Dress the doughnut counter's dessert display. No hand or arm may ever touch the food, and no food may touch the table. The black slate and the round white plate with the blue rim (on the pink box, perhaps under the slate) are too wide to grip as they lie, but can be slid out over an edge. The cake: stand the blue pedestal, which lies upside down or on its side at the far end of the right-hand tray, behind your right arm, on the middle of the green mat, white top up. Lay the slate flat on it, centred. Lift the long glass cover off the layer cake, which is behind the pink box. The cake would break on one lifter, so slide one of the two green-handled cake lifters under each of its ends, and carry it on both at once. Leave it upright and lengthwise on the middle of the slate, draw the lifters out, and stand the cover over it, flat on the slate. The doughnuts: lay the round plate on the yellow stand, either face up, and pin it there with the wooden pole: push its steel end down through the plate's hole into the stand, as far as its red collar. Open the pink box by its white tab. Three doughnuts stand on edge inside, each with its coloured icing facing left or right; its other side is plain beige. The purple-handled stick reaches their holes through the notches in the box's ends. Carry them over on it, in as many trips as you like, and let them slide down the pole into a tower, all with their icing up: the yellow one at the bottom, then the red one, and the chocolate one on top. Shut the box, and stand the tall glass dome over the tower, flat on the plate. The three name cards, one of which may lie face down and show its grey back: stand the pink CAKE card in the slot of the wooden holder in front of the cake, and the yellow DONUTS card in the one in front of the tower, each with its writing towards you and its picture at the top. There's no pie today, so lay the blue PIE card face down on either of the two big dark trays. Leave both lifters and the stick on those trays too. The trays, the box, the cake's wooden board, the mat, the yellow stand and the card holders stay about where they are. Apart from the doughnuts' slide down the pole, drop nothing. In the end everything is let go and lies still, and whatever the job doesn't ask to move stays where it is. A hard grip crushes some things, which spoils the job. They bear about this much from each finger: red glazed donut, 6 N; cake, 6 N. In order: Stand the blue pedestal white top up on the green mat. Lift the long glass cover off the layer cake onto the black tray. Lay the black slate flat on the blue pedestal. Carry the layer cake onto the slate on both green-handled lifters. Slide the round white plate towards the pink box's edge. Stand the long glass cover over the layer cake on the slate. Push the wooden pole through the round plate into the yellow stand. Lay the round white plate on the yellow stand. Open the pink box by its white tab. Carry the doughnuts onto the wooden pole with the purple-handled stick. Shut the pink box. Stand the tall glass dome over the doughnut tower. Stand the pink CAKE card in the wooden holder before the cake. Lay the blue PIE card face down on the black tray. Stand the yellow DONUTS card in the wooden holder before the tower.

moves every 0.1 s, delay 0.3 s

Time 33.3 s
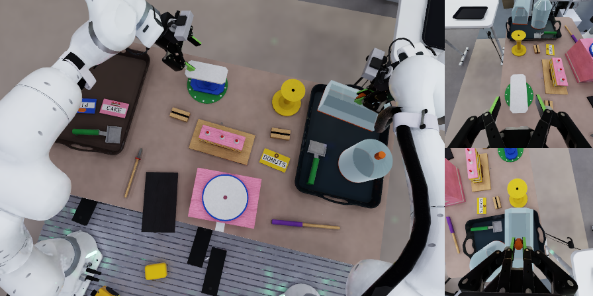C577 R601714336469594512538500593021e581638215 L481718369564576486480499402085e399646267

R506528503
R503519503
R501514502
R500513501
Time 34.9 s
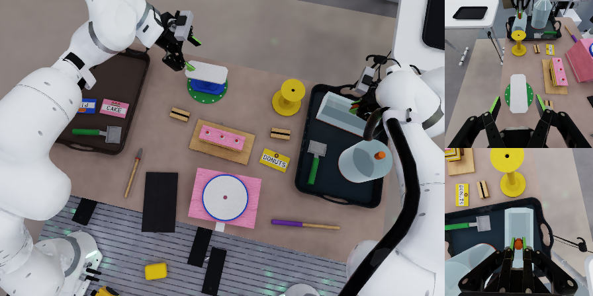C577 R607739338468594513538500592021e584643222 L481718369564576486480499402085e399646267

hold
hold
hold
hold
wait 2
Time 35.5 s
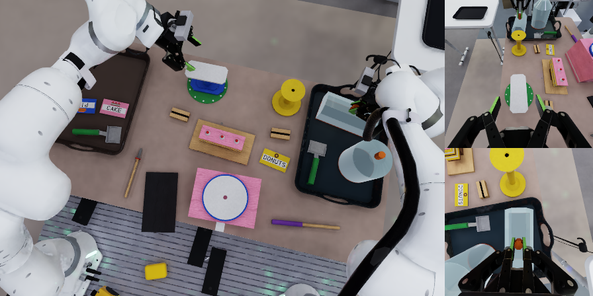C577 R607739338468594513538500592021e584643222 L481718369564576486480499402085e399646267

R500500500500500500522 L499499496500502502500
R500500500500500500522 L499499492500504503500
R500500500500500500522 L498496485500507507500
R500501499500500500514 L497495480500508509500
R501496498499500500505 L496492474501510512494
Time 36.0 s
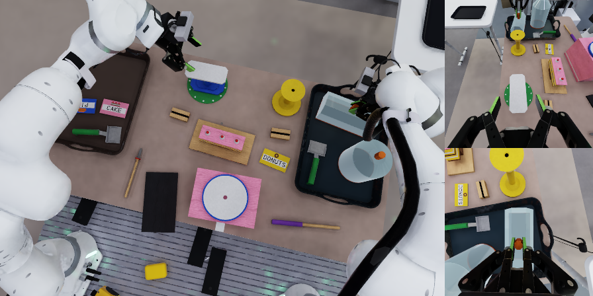C577 R607739338468594513538500592025e584643222 L481718368562577485478498402085e399646266

R502489498 L495492471501512513494
R504475497 L495493471500513513493
R505466496 L495493474500512512500
R504476497 L496496485500507508500
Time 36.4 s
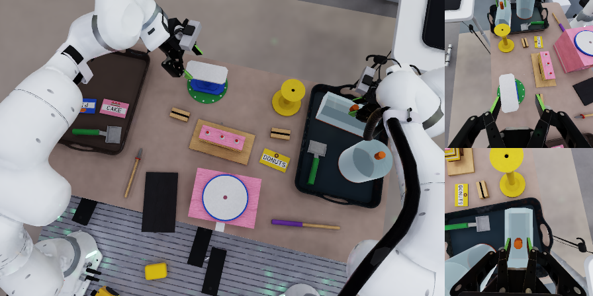C577 R607738338468594513538500592043e584643221 L480716359548585478465495406081e400645264

R503478498 L497495483501507508500
R503476499 L495495477501511510500
R502476499 L497494481500508508500
R501484497 L498494482500508509494
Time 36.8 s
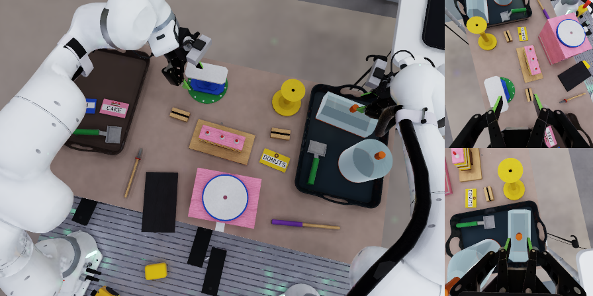C577 R608727337468594513538500592043e584641219 L478713349531591471452489413076e402645262

R501492499 L492497478500511511494
R501493500 L496495469501513514493
R500496499 L497495468502513513500
R501502498 L493498470501513513500
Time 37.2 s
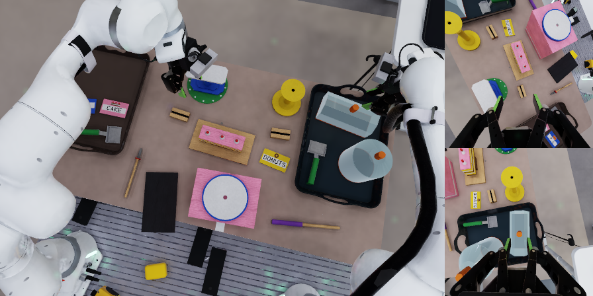C577 R609719337468594513538500592043e584640218 L476712340514594468442482421072e404644260

L492498470501513512500
L493499470501513513495
L493498469501513513495
L493499470501513513493
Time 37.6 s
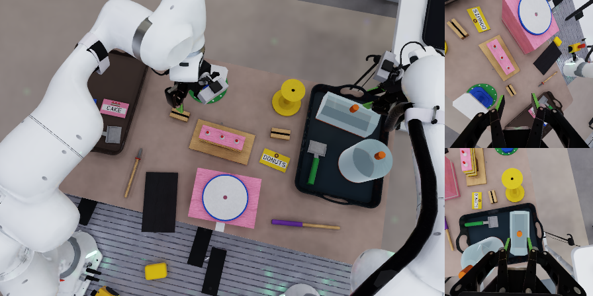C577 R609717337468594513538501592043e584640218 L475710327489594469432470433068e408644256

L493499470501513513500
L493499469501514513495
L494498470501514512500
L494498470501513512495
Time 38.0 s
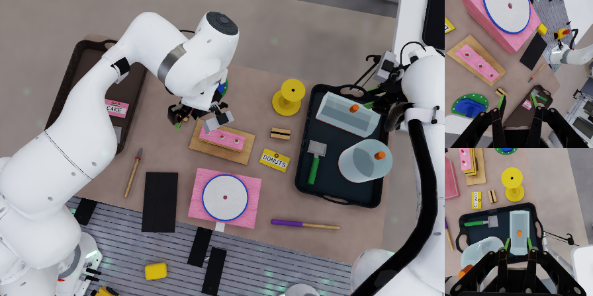C577 R609717337468594513538500592043e584640218 L473710313465590474427456447061e411643251

L493498470501513513500
L493499470501513513500
L494499471501514513500
L493498471501514512495
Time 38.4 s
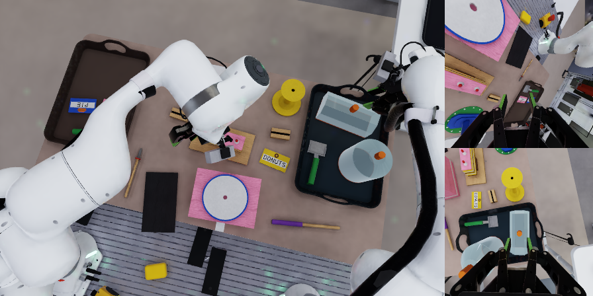C577 R609717337468594513538500592043e584640217 L470709300444581483427443462055e414642244

L493497471501513512495
L493498470501513512494
L494498471501514513500
L495499471501514512500
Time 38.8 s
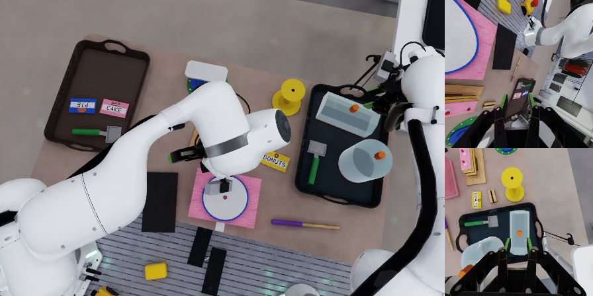C577 R609717337468594513538500592043e584640217 L468709287428569497433429476051e416642238

L495499471502513512500
L494501472501513512495
L494502471501513512495
L495503471501513512494
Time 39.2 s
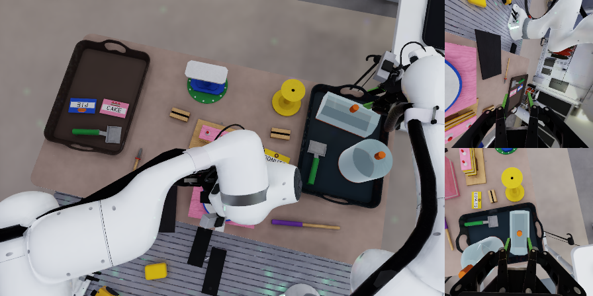C577 R609717337468594513538500592043e584640217 L467708275418556511443419487047e418641233

L496503471501513512500
L496503471501513511500
L496502471501513511500
L496503472501512511500
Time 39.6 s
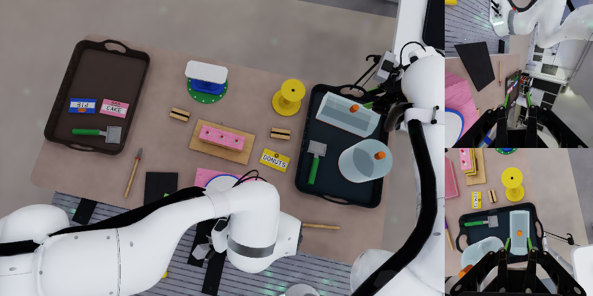C577 R609717337468594513538500592043e584640217 L464709260412538529459409496041e420642226

L497506474501512511500
L498513477501511510495
L499517479501510509494
L501522483500508507495
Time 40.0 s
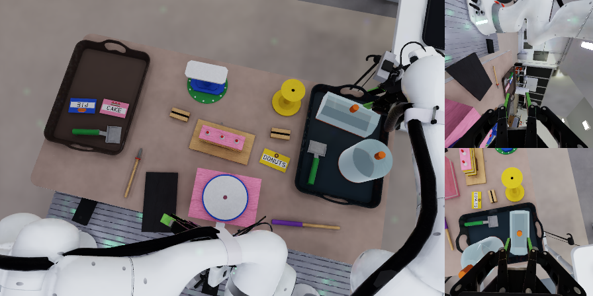C577 R609717337468594513538500592043e584640217 L463711247414523545475403502040e422643219

L502525486500507507500
L502528488500506505500
L502529489501506504500
L502530493500504503500
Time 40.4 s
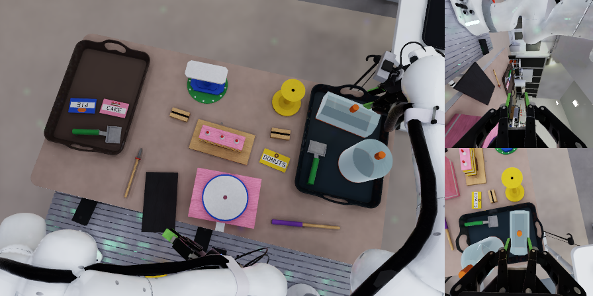C577 R609717337468594513538500592043e584640217 L462719238418512557488401504034e427648215

L501530496500503502500
L502532499
L502532500
L502532500
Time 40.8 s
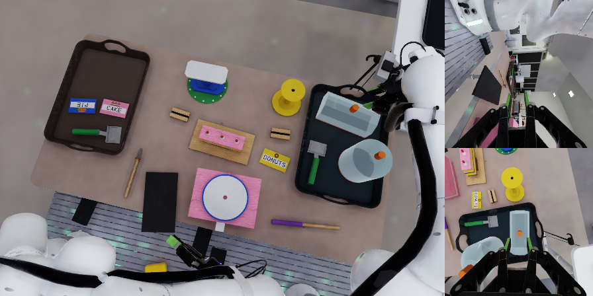C577 R609717337468594513538500592043e584640217 L463731234422506562495400504033e433654212

L501532500
L501519500
L501515499
L502515499
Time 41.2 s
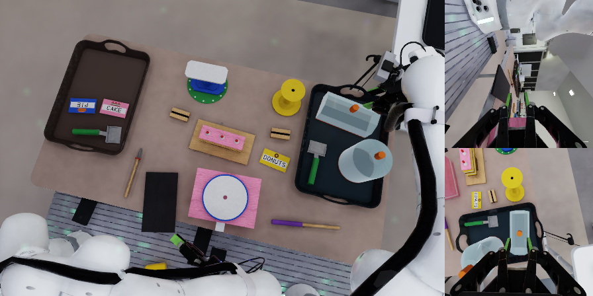C577 R609717337468594513538500592043e584640217 L463745234423506563496400504033e438661212

L500520499
L500514500
L501509500
L502507499
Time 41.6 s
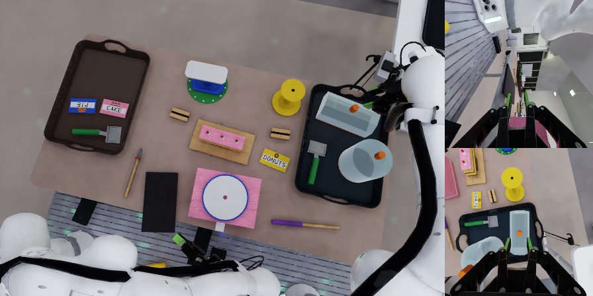C577 R609717337468594513538500592043e584640217 L464751234423507563495400504033e440664212

L500509499
L500509500
L501507500
L501504500
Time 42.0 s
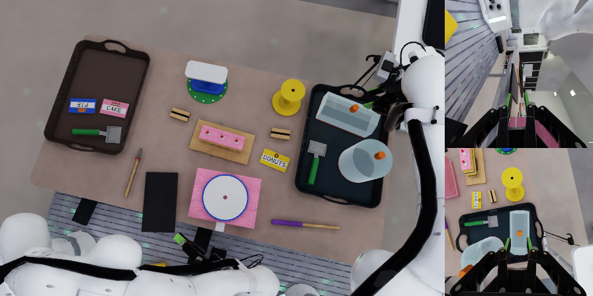C577 R609717337468594513538500592043e584640217 L463757234422506563495400504033e442668212

L501505499
L501507499
L501506499
L500503500
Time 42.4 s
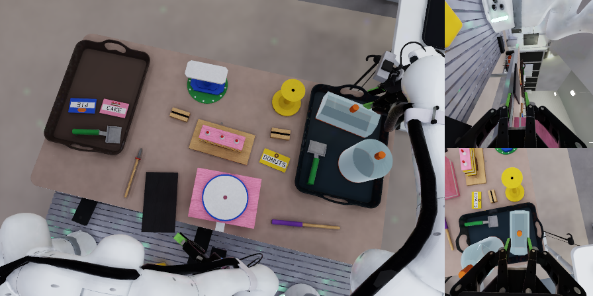C577 R609717337468594513538500592043e584640217 L463759234422506563496400504033e443670212

hold
hold
hold
L498500502
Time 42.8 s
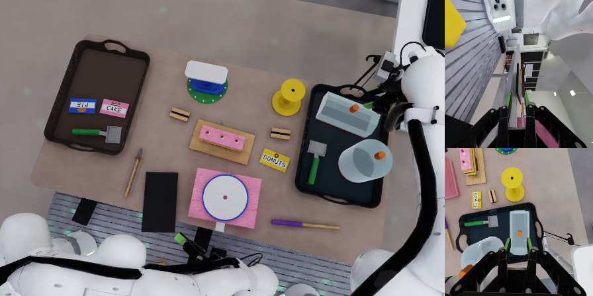C577 R609717337468594513538500592043e584640217 L463761234422506563496400504033e443671212

L495500504
L491501508
L488502511
L486503513
L486503513
L489502510
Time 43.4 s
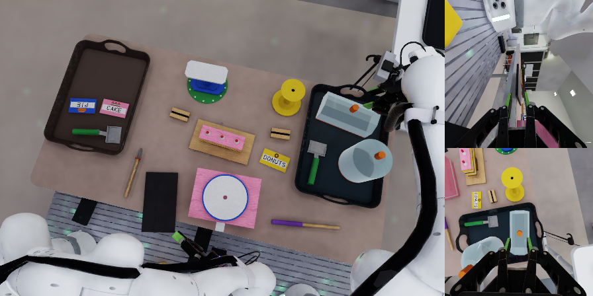C577 R609717337468594513538500592043e584640217 L461761236422506563495400504033e442669213

L492501507
L496500504
L497501503
L499501502
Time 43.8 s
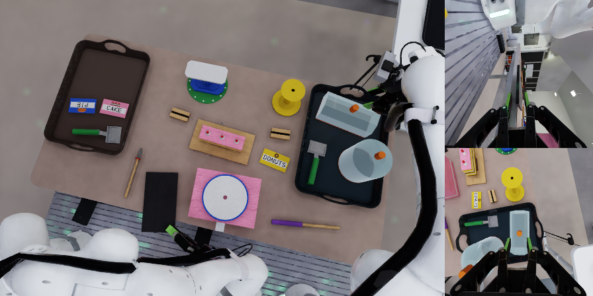C577 R609717337468594513538500592043e584640217 L456762241422506563495400504033e441666215

hold
L500500500500500499467
L500500500500500499467
L500500500500500500470
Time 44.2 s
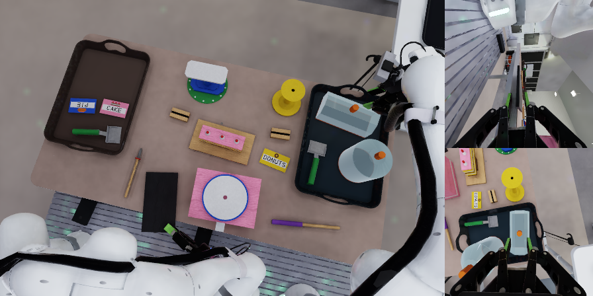C577 R609717337468594513538500592043e584640217 L455762241422506563495400504033e440665216

L500500500500500500480
L500500500500500500491
L501502500499500499492
L501502500499500500492
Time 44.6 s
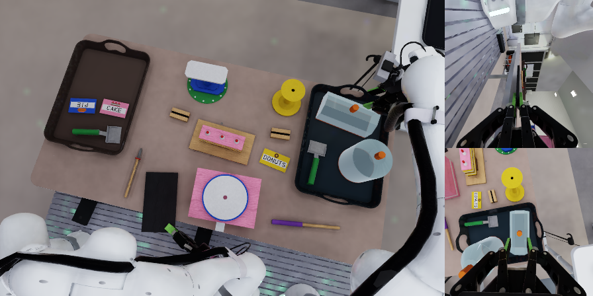C577 R609717337468594513538500592043e584640217 L455762242422506563495400504009e440665216

L501502500499500500492
L501501500
L501500500
L501494500
L501488500
L500478500
L498470500
L497460500
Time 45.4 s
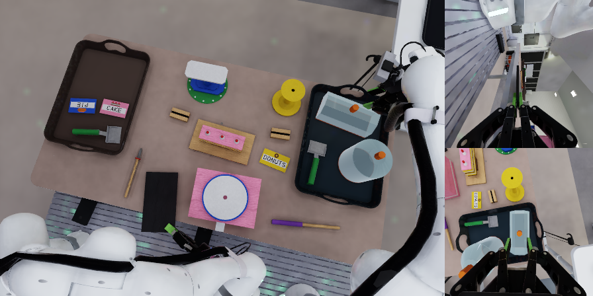C577 R609717337468594513538500592043e584640217 L455761242422507563495400505008e440663216

L498456500
L497451500
L497450500
L497454500
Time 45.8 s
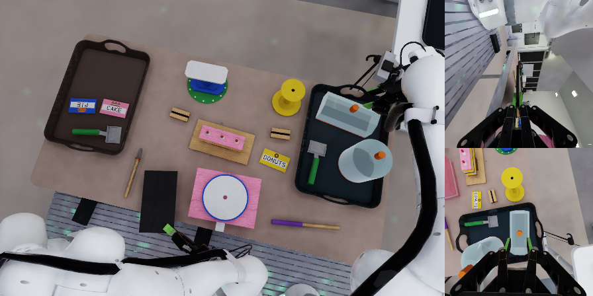C577 R609717337468594513538500592043e584640217 L456749242423508563494400505008e435657216

L498459501
L497471501
L497480501
L498489501
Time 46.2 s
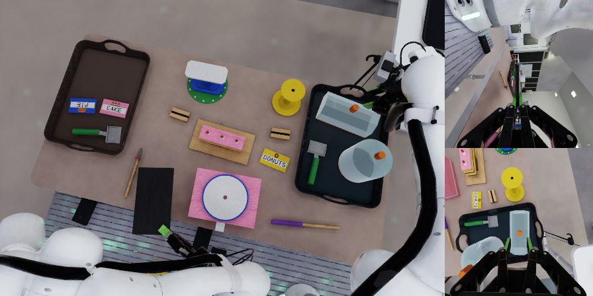C577 R609717337468594513538500592043e584640217 L456731241422508563494400506008e427648216

L498493501
L498494500
L498494500
L498494500
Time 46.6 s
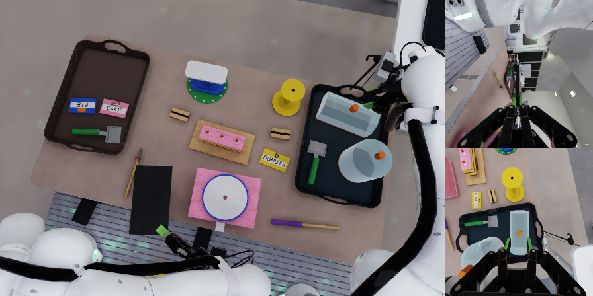C577 R609717337468594513538500592043e584640217 L455726242423508563494400506008e425645216

L498494500
L499497500
L499498500
hold
hold
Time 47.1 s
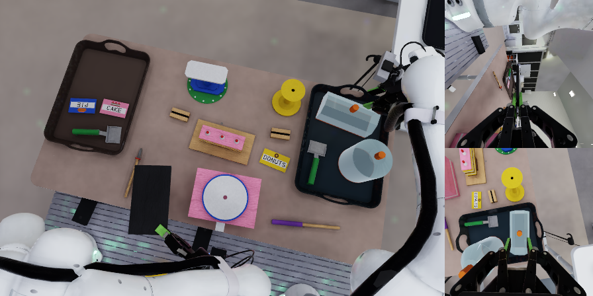C577 R609717337468594513538500592043e584640217 L455725242422507563495400505008e425645216

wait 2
R498501498500502500500 L500498502500498499492
R496502495500504500500 L500496504500496499492
R492505490500509499500 L500491508499490498492
R490508486499512499500 L500488511499486498492
R487511481499514499500 L501485515499483497492
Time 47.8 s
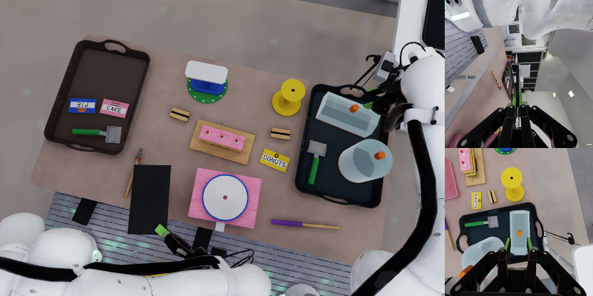C577 R609718336468594513540501592043e583639216 L455724242422507562495400504008e424645217

R486511479499517499500 L501484516498481497492
R486512478499518498500 L502483515498480497492
R485512478498517498500 L502483515498481497492
R486512479498517499500 L503485515499481497492
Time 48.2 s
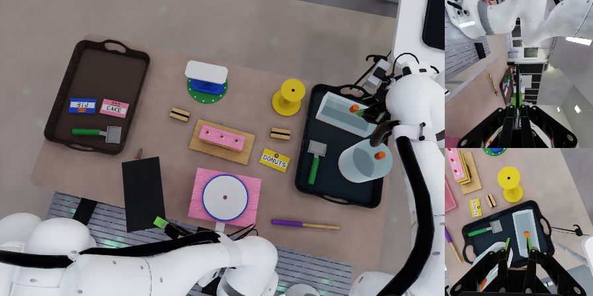C577 R604721330472594517557502582043e580635208 L454718248411511544490401504008e425645221

R486511479499517499500 L503487514499481497492
R485511478499517499500 L503489515499481496492
R485511478499517498500 L503491515500481496492
R486512479499517498500 L503492514501481496492
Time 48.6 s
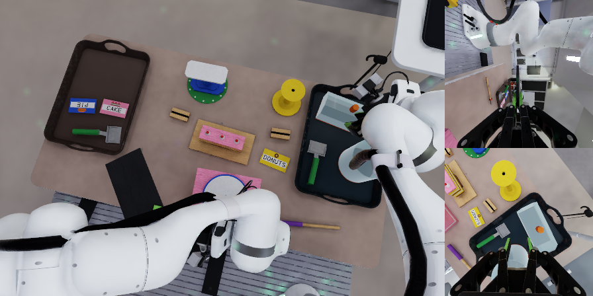C577 R598726321478595521577503564043e577630197 L455711255403516518484401502008e425647228

R486511479498517499500 L504494515500481496492
R486511479498517499500 L503495515500481496492
R487510480499518498500 L503494515501481496492
R486511479499518498500 L504494515501481496492
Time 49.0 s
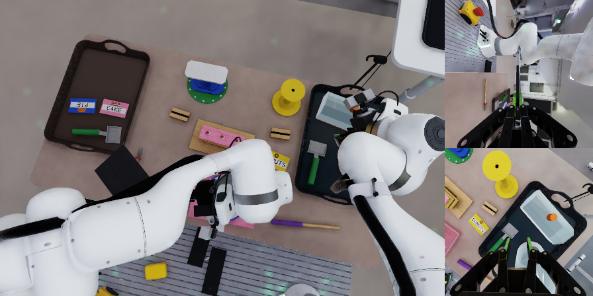C577 R592731312486596524591503542043e574628186 L455707262403522490478402496008e426650236

R486511478498517498500 L505495515501481496492
R487510479498517499500 L505496516501480496492
R487511479499517499500 L504497516501480496492
R487511479499517498500 L504497516502481497492
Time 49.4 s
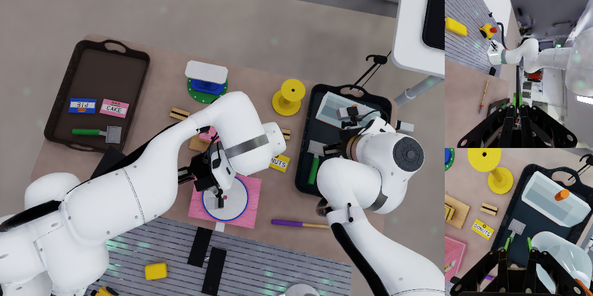C577 R586735303493597524599503517043e572627178 L455704269411528465474404488008e426652244

R487511479498518498500 L505498516502481498492
R488509482498515498500 L505498515502481498492
R491508484499513499500 L505498516502481497492
R495505489500509499500 L504498517502481497492
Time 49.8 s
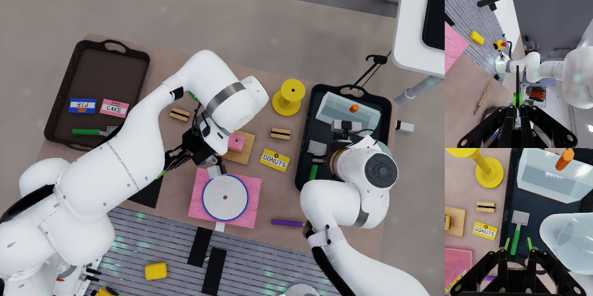C577 R580740293500597522600502491043e568627172 L456702277426534442474406478008e424655253

R496503493500506499500 L505498517501481498492
R499501498500503499500 L505500517500480499492
L506501518500480500492
L505500517500480500492
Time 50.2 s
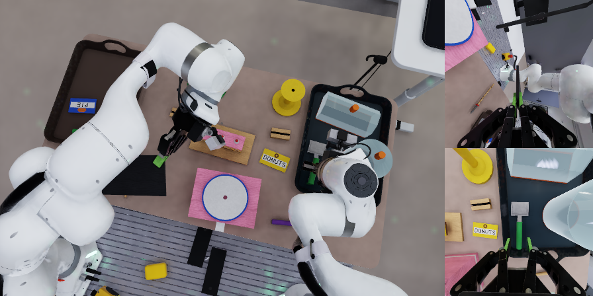C577 R576743287505598520597501474043e565628168 L457701284446538425478408469008e420656260

L505500517500481500492
L504500509500489499492
L504500507500490499492
L505501508501489500492
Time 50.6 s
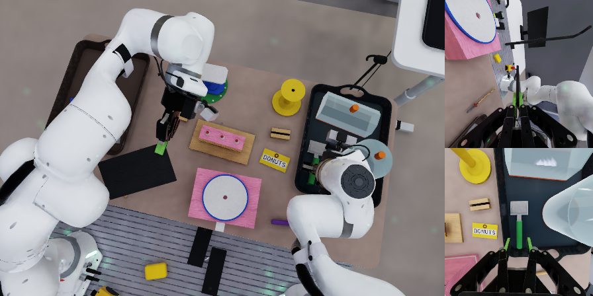C577 R576744287506598520596500473043e565628168 L458701292469538413488408463008e415657266

L503500512500487500492
L500499507499493500492
L504500503499495500492
L505501503500494500492
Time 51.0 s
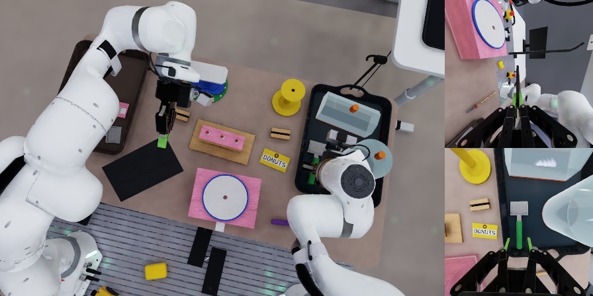C577 R576744287506598520596500473043e565628168 L459701296484539409494408461008e411655268

L503501508500491499492
L501499509499491500492
L503500506499492500492
L504502504500495500492
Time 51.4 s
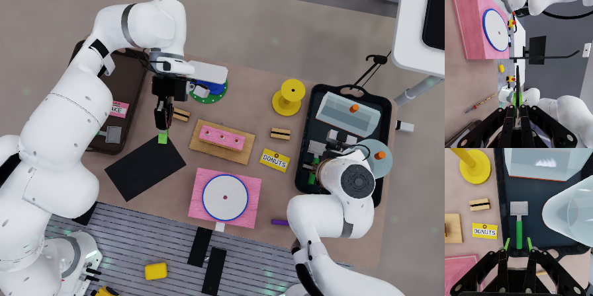C577 R576744287506598520596500473043e565628168 L459702298491538408497408462008e409655269

L502501502
L502499500
hold
hold
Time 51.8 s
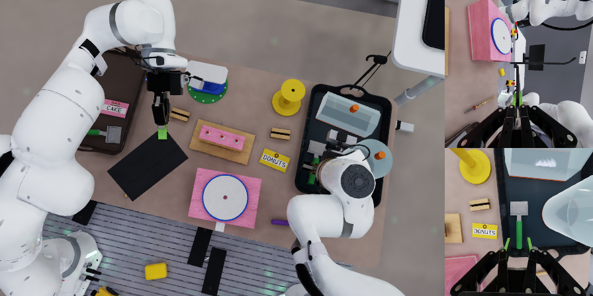C577 R576743287506598520596500473043e565628168 L459702301501538407501407462008e407653269

L502501509499491500492
L503502517498483499492
L501501521497479498492
L501501517497481499492
L505502515497482499492
